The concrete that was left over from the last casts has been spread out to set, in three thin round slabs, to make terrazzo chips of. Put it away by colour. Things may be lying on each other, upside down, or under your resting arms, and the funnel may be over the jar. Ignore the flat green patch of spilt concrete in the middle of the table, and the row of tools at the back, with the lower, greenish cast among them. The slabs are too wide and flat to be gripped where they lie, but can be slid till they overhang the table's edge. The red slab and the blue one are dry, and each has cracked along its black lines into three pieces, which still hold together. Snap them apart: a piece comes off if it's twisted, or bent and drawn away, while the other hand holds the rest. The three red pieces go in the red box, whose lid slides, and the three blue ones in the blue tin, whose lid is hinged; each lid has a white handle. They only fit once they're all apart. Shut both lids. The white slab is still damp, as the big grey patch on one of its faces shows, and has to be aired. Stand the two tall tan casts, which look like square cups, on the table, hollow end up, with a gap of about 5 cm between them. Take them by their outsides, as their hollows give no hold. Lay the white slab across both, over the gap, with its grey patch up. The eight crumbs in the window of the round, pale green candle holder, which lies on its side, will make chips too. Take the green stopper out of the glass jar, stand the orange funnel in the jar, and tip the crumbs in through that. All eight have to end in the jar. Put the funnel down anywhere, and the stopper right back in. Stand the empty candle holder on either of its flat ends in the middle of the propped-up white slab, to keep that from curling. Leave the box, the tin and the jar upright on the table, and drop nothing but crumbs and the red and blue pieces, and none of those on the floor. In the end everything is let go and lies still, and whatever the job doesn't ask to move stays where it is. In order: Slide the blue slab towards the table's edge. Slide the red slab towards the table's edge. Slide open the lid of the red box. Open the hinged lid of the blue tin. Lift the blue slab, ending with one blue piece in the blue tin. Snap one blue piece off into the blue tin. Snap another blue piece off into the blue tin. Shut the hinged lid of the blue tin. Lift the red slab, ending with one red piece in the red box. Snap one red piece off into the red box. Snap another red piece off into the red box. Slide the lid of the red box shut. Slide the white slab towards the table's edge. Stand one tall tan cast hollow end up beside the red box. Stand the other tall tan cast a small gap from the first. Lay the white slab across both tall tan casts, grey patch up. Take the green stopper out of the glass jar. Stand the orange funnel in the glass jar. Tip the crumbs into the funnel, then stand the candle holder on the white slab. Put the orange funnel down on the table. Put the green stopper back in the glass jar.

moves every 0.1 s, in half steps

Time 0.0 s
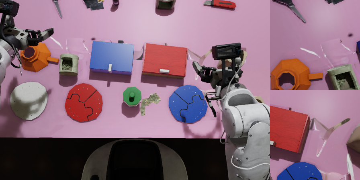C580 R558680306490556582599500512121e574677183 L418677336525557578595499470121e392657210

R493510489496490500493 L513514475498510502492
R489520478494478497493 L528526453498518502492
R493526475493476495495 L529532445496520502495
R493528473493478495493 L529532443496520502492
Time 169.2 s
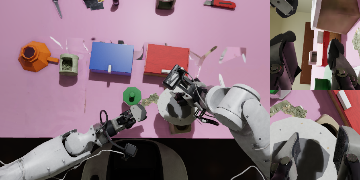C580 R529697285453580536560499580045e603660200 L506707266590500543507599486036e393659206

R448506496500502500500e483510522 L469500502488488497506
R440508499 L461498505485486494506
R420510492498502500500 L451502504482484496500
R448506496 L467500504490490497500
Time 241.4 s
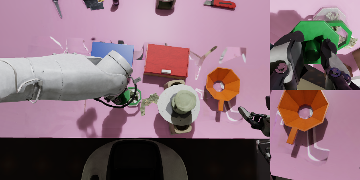C580 R594687272487563577599501516119e603640145 L484706281500600498569501572019e425591263

L562510506
L540506501e542500503
L526516499e536504502
L518524502
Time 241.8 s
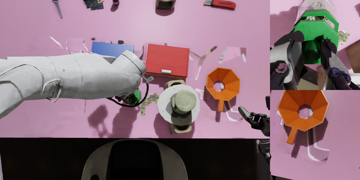C580 R594687272487563577599501516119e603640145 L492708282501600498570501572019e433593264

L516522500
L508520497
L502520498
L498516498
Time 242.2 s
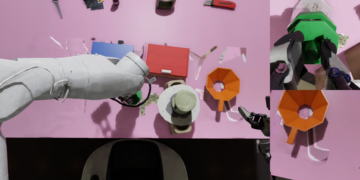C580 R594687272487563577599501516119e603640145 L494711282501600498570501572019e436596265

L496512502500498502490
L493508507503498504490e518492498
L495506505e518488498
L498504502511502509490
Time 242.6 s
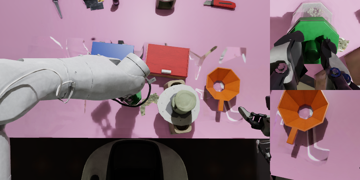C580 R594687272487563576599501516119e603640145 L493713283498600501569501572019e439595264

L500506500520500515490
L503508490522502519490
L504508486522502519490
L503504488513502510490
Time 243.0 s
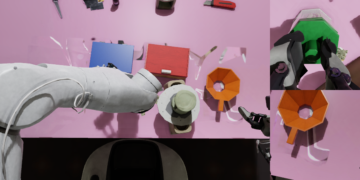C580 R594687272487563576599501516119e603640145 L493714283487598516569497572019e446594264

L503502490
L499504494
L499504494
L499504494
L499504494
L499504494
L501502494
L501502494
L499504494
L499504494
L499502494
L501502494
L501504494498500502526
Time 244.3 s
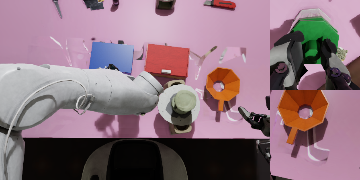C580 R594687272487563576599501516119e603640145 L494714283486598517569497572021e447594263

L499504494498500502526
L498502496498500500520
L500500498498498500505
hold
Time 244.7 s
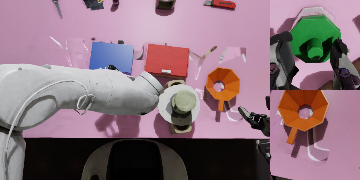C580 R594687272487563576599501516119e603640145 L493714282486598516569498572043e447594263

hold
hold
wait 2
L498460498502502500500
L494422497
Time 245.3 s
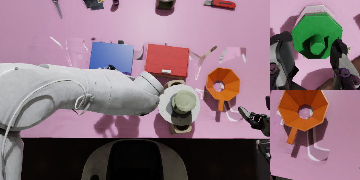C580 R594687272487563576599501516119e603640145 L493710281485598516569499572044e446591263

L469410504508512501519
L445420507514520502519e431434490
L425432503516522504531e419440486
L421438501516522504522
